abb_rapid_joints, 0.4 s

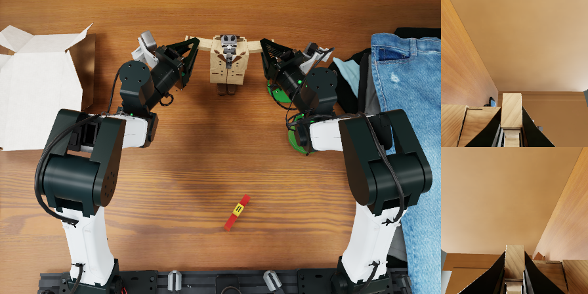R joints 12 122 53 69 -21 91, 513 -87 154, 85 53 0, 0 0 -100, 13. L joints -12 123 56 66 28 -90, 511 68 154, 78 -63 0, 0 0 100, 13. Camera 29 35 866, 32 -3 -95, -1 -100 2
T_ROB_R: MoveAbsJ [12.1,122.0,52.9,69.2,-20.8,90.8], vmax, fine, tool0;
T_ROB_R: g_MoveTo 12.7;
T_ROB_L: MoveAbsJ [-11.8,122.8,55.9,65.9,27.6,-89.7], vmax, fine, tool0;
T_ROB_L: g_MoveTo 12.7;

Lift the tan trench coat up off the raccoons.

T_ROB_R: MoveAbsJ [4.6,127.3,65.9,63.3,-46.9,89.6], vmax, fine, tool0;
T_ROB_R: g_MoveTo 7.2;
T_ROB_L: MoveAbsJ [-5.6,129.3,70.1,60.7,52.2,-89.2], vmax, fine, tool0;
T_ROB_L: g_MoveTo 7.0;
